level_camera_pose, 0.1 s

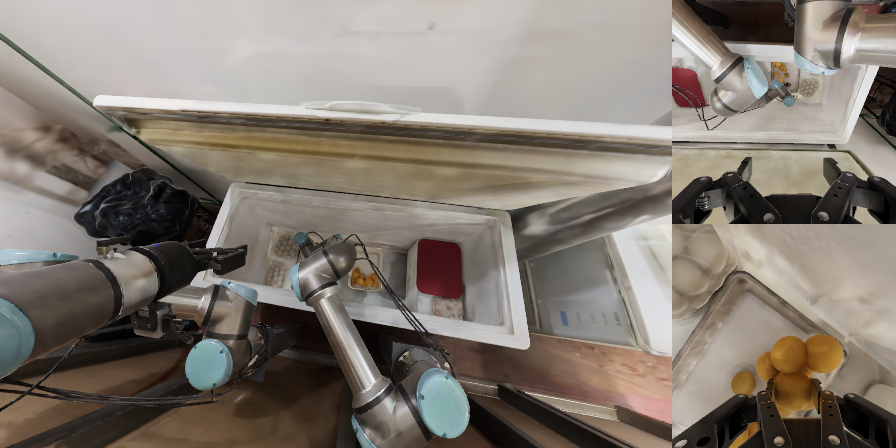R -216 1331 331, 17 99 -4, 89 -13 43, 47. L -262 403 120, 7 87 49, -99 0 14, 87. Camera 1448, -7 92 38, 100 8 0
R446833333517599496589487543047 L435601280507587549401500514087

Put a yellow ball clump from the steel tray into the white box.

R450811333514599496596487524006
